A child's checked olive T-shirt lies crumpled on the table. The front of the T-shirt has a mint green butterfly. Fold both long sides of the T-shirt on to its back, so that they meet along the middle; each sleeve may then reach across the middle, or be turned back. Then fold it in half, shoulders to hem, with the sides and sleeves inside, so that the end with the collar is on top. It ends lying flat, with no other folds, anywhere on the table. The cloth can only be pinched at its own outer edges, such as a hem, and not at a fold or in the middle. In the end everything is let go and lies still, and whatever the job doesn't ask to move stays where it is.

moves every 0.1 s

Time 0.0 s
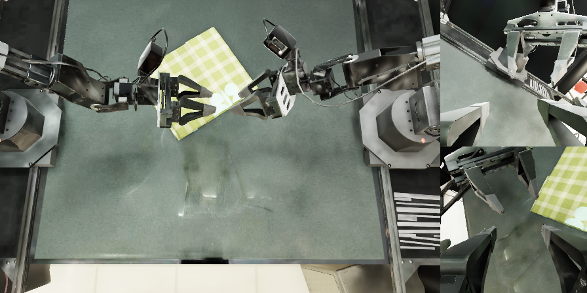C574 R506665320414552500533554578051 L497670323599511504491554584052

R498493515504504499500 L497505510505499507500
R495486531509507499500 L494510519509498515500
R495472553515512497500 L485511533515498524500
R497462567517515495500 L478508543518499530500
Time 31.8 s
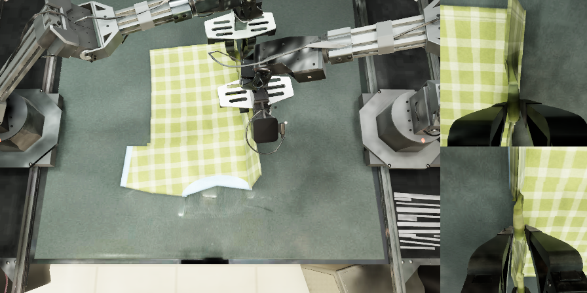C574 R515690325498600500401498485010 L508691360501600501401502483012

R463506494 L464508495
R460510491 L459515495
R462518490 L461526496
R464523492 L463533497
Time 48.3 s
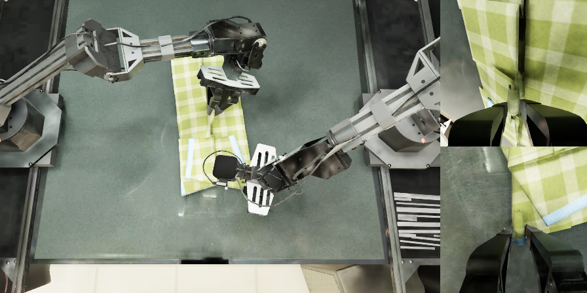C574 R514711285472596505518500598012 L493705329459583462413452491011

L501502499
L501502499
hold
hold
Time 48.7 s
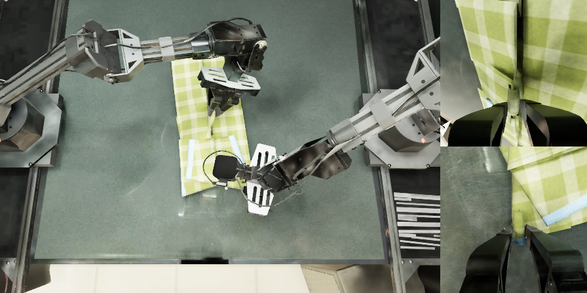C574 R514711285472596505518500598012 L493705328459583463412453490011

hold
hold
L500500501500499500520
L500500500500500500520
L499499499500500501515
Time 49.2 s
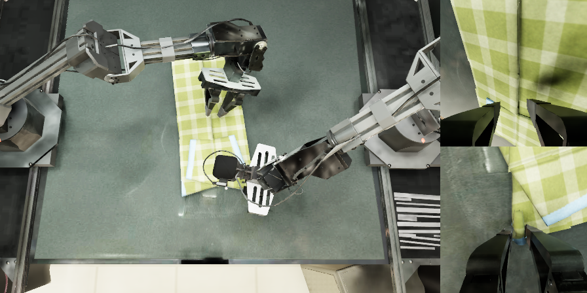C574 R514711285472596505518500598012 L494706329460584463412453490028

L498497499
L499496500
L500496500
L500497500
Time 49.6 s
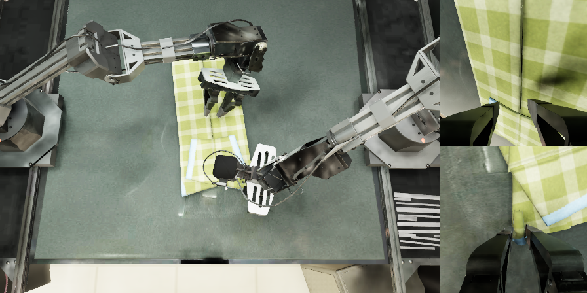C574 R514711285472596505518500598012 L493706328458583463413452490030

L503486502503500495500
L505476504507500491500
L489462503511501485500
L486469502509501488500
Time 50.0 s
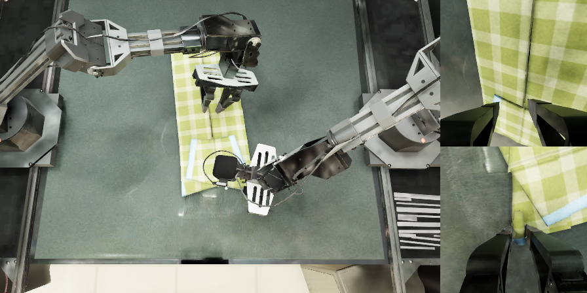C574 R514711285472596505518500598012 L492699329467589470409461486030

L474467501511502485500
L453472500511502485500
L438470497511503483500
R501485495500499498490 L431473497511503483500
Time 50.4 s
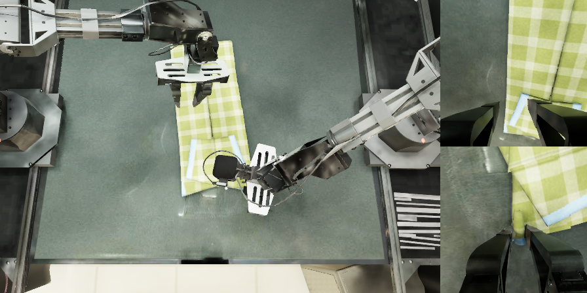C574 R514711285473596505518500598012 L476689328484597482403481483030

R501470491499499495490 L428478496510503484500
R500449490499499493490 L428480496511504484500
R500436492499498492490 L428481496511504484500
R499430500499497492490 L434484496510504486500
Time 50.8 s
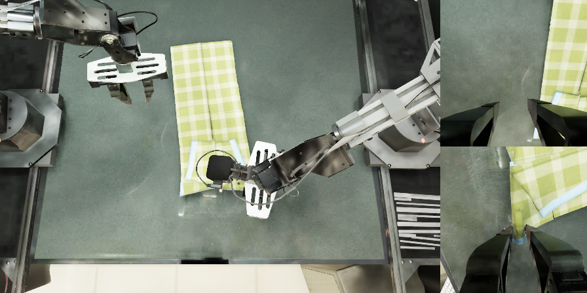C574 R515698282481598505516498599012 L454680327502600493401501485030

R499429508498496492490 L439487497509503488500
R497432520497496492490 L450492498507502491500
R495435531495496493490 L460495499506502494500
R494441541494496494490 L477501500504502498500
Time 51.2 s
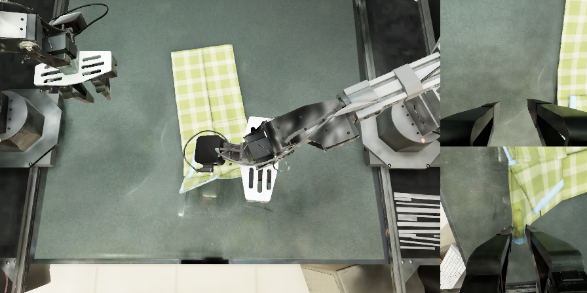C574 R514674288493600500507500600012 L435673326519598502403519488030

R493447548493496495490 L490505501
R493455554492496496490 L496508502
R493460558492495497490 L498508502
R493467562491495498490 L499509502
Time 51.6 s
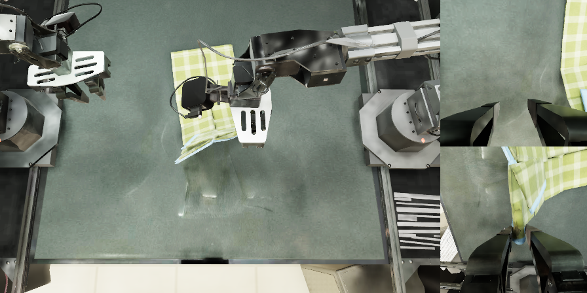C574 R512660304499600493501507600012 L433673326520598503403520489030

R493475564490495498490 L499508502
R492488566488496498490 L499507501
R492496566487496498490 L500504501
R492505566485496499490 L500502501
